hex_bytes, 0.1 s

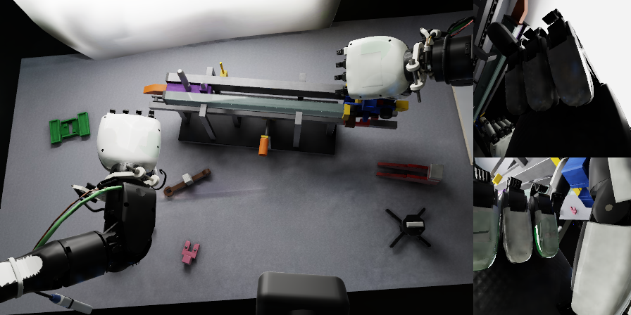R 165 683 325, -3 94 -35, 99 -2 -15, 21, tips 48 96 68, 50 50 73, 23 76 8, 36 74 -7, 49 74 -22. L -237 674 221, 24 93 29, -4 -29 96, 29, tips 27 -107 64, 26 -52 66, 13 -81 2, 28 -79 -10, 44 -78 -23. Camera 852, -10 95 29, 99 11 0

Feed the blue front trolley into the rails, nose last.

7FF7E27FF800800800FFF800800800800800800800800800800800800800800800800800800800800800A39800800800800800800800800800800800800800800800
